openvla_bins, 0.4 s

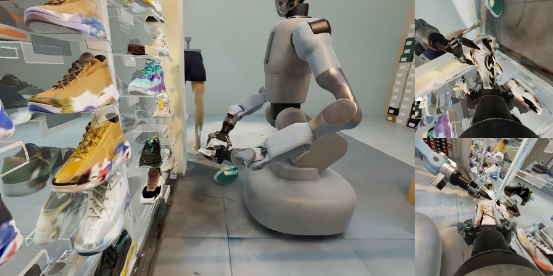R 39 68 1209, -45 76 -47, -89 -37 26, 103. L -10 75 1118, -72 -3 69, -24 95 -21, 34. Camera 831, 0 -95 -30

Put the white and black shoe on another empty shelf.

148 112 178 140 137 121 254 124 122 122 135 125 126 0
